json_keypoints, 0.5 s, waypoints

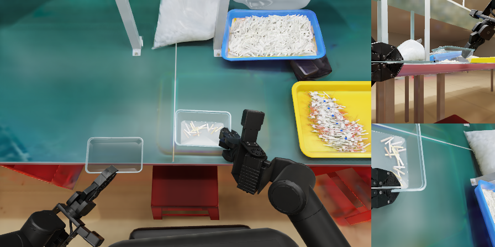R 415 -113 38, 63 14 -76, -4 -98 -21, 5. L 301 248 6, 76 -64 0, 0 0 -100, 5. Camera 148 2 847, 35 2 -94, 1 -100 -2
{"right": {"points": [339.9, -129.2, 130.2, 415.9, -100.8, 40.9, 414.9, -124.8, 35.8]}, "left": {"points": [209.1, 325.7, 5.3, 300.9, 248.3, -6.9, 300.7, 248.2, 18.0]}}

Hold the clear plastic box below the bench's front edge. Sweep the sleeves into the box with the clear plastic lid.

{"right": {"points": [340.1, -128.4, 129.6, 416.6, -88.7, 42.8, 414.5, -135.1, 32.7]}, "left": {"points": [208.5, 325.5, 4.5, 300.5, 248.3, -17.2, 300.3, 248.2, 26.5]}}
